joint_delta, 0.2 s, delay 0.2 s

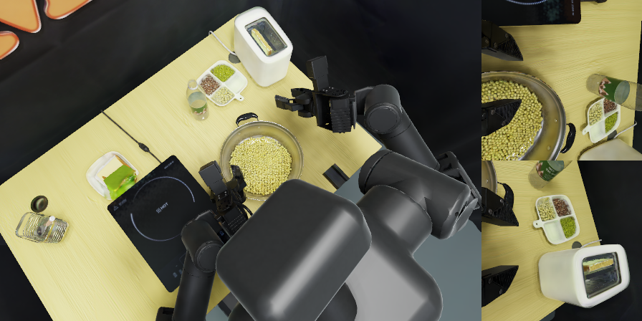R joints 29 -26 -35 -140 -84 64 -42, 367 -376 183, 70 -6 -71, -23 -96 -14, 54. L joints -5 19 -49 -128 73 46 71, 317 -74 126, 58 -32 -75, -26 -94 21, 56. Camera 122 33 984, 22 -19 -96, -66 -75 0

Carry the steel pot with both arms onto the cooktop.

R598560491439558476560501 L498501498500502497501499
